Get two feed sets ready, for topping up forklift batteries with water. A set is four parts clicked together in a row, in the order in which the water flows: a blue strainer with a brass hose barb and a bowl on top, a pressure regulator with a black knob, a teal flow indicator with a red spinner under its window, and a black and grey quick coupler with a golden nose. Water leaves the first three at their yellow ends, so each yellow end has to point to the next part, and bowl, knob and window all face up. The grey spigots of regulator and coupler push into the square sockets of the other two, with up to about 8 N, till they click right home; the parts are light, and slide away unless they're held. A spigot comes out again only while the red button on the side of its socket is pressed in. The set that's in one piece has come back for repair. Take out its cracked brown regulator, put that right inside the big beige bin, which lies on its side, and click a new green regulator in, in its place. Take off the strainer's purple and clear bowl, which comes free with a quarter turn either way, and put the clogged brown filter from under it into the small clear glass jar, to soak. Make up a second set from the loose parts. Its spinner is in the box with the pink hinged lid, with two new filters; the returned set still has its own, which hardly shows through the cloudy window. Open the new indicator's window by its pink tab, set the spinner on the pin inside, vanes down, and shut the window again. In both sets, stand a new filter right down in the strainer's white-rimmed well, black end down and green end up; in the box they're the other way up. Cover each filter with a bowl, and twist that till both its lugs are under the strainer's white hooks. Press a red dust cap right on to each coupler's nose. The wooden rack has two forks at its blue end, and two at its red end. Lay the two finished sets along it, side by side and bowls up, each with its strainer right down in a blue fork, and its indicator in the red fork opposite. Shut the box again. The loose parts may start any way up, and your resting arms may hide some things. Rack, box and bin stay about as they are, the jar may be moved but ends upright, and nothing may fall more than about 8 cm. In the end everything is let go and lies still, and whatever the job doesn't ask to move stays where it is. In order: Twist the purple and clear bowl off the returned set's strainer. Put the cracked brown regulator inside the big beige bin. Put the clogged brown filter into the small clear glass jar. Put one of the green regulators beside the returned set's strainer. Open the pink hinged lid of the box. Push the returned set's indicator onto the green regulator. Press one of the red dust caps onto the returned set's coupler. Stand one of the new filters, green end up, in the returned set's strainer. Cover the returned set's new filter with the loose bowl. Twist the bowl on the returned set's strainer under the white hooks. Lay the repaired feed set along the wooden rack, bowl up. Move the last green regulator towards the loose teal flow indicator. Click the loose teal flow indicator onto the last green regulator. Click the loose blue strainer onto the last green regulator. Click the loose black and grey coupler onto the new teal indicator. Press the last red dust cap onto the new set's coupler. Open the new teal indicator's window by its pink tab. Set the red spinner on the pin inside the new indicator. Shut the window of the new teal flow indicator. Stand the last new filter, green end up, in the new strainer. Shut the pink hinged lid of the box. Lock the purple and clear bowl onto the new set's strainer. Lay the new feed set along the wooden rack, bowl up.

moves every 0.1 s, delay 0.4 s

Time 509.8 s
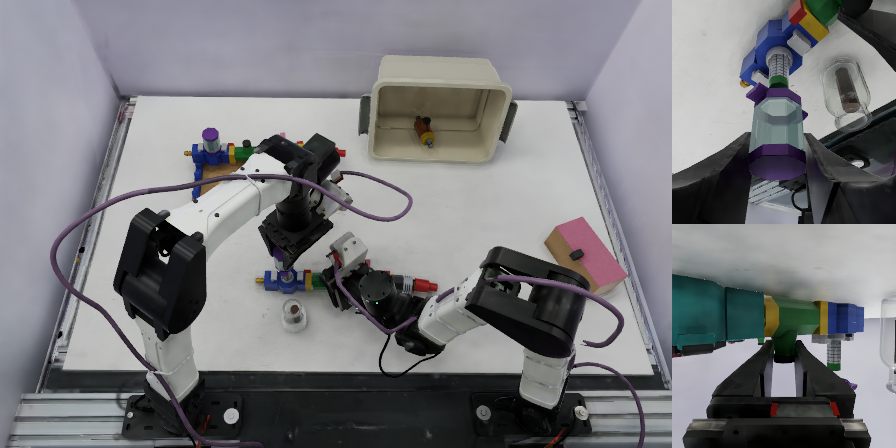C558 R501729361436529571426500433021 L486712361501600501570500429034

L501502500
L501505501
L501507501
L501508501
L501508501
L501507501
L501507501
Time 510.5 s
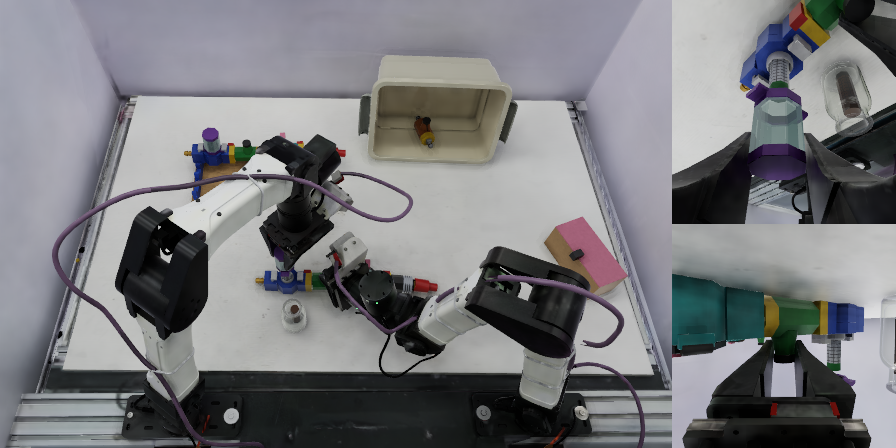C558 R501729361436529571426500433021 L486713361501600501570500429034

L501507501
L501509501
L501510501
L501507501
L502507501
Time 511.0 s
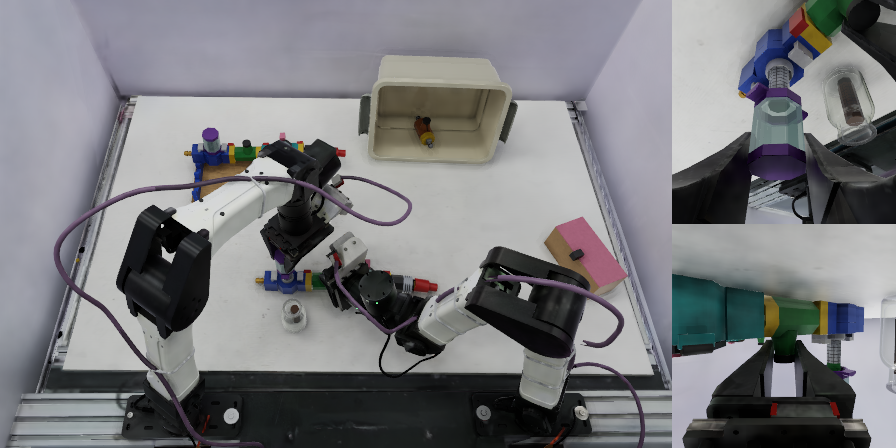C558 R501729361436529571426500433021 L486716361501600501570500429034

L502507501
L501507500
L501508500
L501508501
L501507501
